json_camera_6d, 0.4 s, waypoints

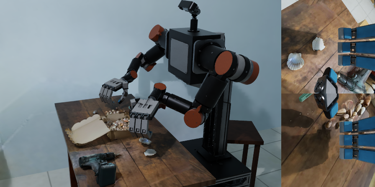R -172 69 2177, 0 94 34, 93 -12 33, 17, tips -100 -69 133, -90 -98 127, -64 -112 122, -39 -130 119. L -19 194 1573, 6 90 44, 14 43 -89, 14, tips -99 72 131, -88 97 123, -61 110 119, -34 124 112. Camera 859, 0 -94 -34
{"right": {"position": [-0.172, 0.069, 2.177], "rotation": [-0.356, -0.314, 0.880, 0.935, -0.122, 0.334], "gripper": 0.017, "thumb": [-0.100, -0.069, 0.133], "index": [-0.090, -0.098, 0.127], "middle": [-0.064, -0.112, 0.122], "ring": [-0.039, -0.130, 0.119]}, "left": {"position": [-0.019, 0.194, 1.573], "rotation": [0.989, -0.110, 0.097, 0.135, 0.429, -0.893], "gripper": 0.014, "thumb": [-0.099, 0.072, 0.131], "index": [-0.088, 0.097, 0.123], "middle": [-0.061, 0.110, 0.119], "ring": [-0.034, 0.124, 0.112]}}

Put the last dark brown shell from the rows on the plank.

{"right": {"position": [-0.173, 0.084, 2.180], "rotation": [-0.154, -0.333, 0.930, 0.988, -0.055, 0.144], "gripper": 0.018, "thumb": [-0.100, -0.070, 0.133], "index": [-0.090, -0.097, 0.126], "middle": [-0.064, -0.112, 0.121], "ring": [-0.039, -0.129, 0.119]}, "left": {"position": [-0.019, 0.194, 1.573], "rotation": [0.989, -0.110, 0.097, 0.135, 0.428, -0.893], "gripper": 0.016, "thumb": [-0.099, 0.073, 0.131], "index": [-0.088, 0.097, 0.123], "middle": [-0.061, 0.110, 0.119], "ring": [-0.034, 0.123, 0.112]}}
